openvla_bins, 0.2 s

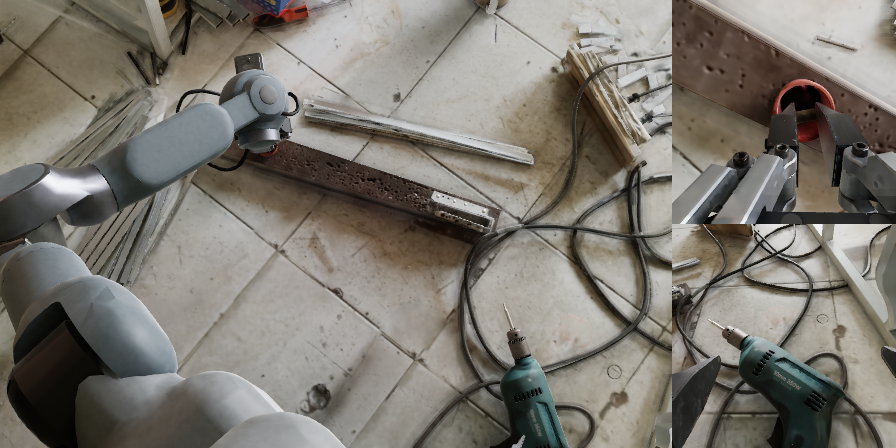R 305 327 1167, 46 -51 72, 81 57 -12, 101. L -121 -145 1452, -3 8 100, 99 -17 4, 14. Camera 1441, 0 -24 -97

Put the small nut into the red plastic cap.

128 128 128 128 128 128 255 128 128 128 128 128 128 69
